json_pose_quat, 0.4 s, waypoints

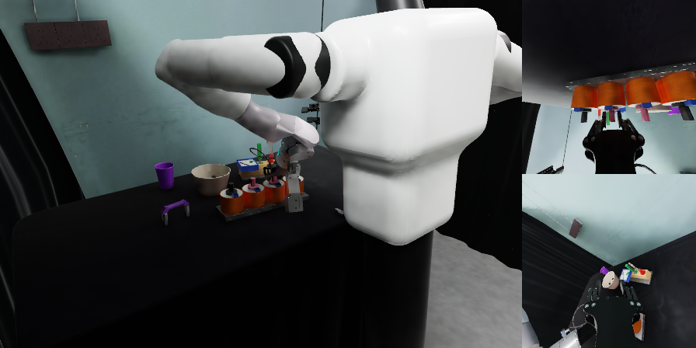R 483 -175 252, 77 62 -16, 34 -60 -72, 49. L 426 -8 91, 73 -19 -66, 26 97 0, 28. Camera -438 532 525, 80 -46 -39, -50 -87 -1
{"right": {"position": [0.483, -0.175, 0.252], "rotation": [0.443, -0.760, 0.055, -0.473], "gripper": 0.049}, "left": {"position": [0.426, -0.008, 0.091], "rotation": [0.410, 0.119, 0.903, -0.052], "gripper": 0.028}}

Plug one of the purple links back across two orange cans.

{"right": {"rotation": [0.442, -0.760, 0.055, -0.474], "gripper": 0.050}, "left": {"position": [0.400, 0.011, 0.121], "rotation": [0.404, 0.136, 0.903, -0.053], "gripper": 0.029}}
